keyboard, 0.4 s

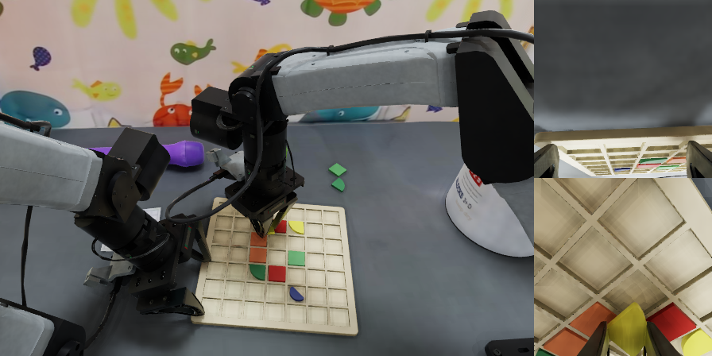R 29 495 393, 7 100 -6, 74 -1 68, 22. L -64 500 291, 53 84 2, 2 -4 100, 80. Camera 521, 5 70 71, 100 -6 0

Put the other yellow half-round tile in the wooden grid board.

R> a5 f3 w6 x5
